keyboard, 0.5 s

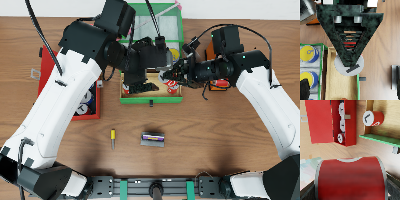R 78 548 258, -82 57 8, 57 81 10, 54. L 26 491 247, 64 76 9, 1 11 -99, 94. Camera 785, 2 95 32, 100 -3 0

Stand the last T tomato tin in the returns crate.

R> w1 x41
